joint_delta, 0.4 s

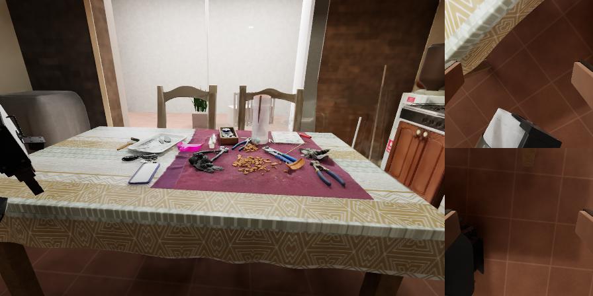R joints 105 60 -66 -114 -26 -78 -148, 333 -530 157, 29 4 -96, 1 -100 -4, 74. L joints -11 75 -57 -96 -86 146 -29, 535 421 162, 30 2 -95, -68 -70 -23, 74. Torso joints 271. Base. Head 0 21. Camera 117 -1 393, 94 0 -35, 0 -100 0

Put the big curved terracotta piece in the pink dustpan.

L425465650508409403487500
